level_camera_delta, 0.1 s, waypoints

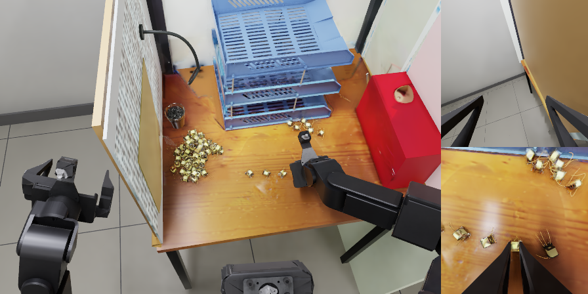R 222 908 458, -11 87 49, 97 -1 24, 14. L -270 606 305, -4 36 93, 95 29 -8, 99. Camera 931, 0 86 51, 100 0 0

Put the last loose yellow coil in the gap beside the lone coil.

R506500501500502499486
